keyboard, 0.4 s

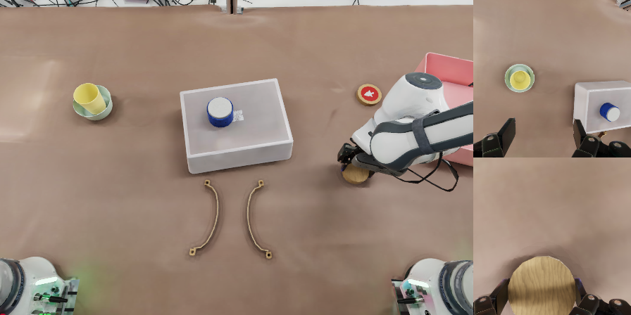R 350 842 295, -7 97 -22, -97 -1 24, 73. L -458 410 548, 28 96 0, 95 -27 17, 67. Camera 867, 0 93 37, 100 0 0

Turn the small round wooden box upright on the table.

R> a50 r42 w48 k15 e10 j11 x1 L> d97 f46 w9 k3 q8 l16
